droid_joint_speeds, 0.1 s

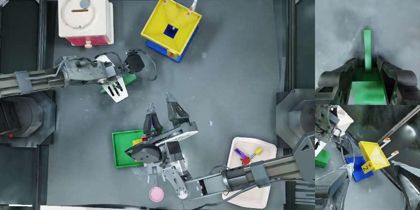R joints 21 22 1 -78 88 73, 43 9 242, 93 31 -21, 37 -67 65, 59. L joints 21 10 35 1 44 -11, 117 168 15, 0 -2 -100, 86 51 -1, 35. Camera 6 -4 876, 5 3 -100, 1 -100 -3

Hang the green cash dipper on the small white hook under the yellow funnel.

[0.01, 0.02, 0.00, 0.01, 0.01, -0.01, 0.00, 0.00, 0.00, 0.00, 0.00, 0.00, 0.00, 0.49]
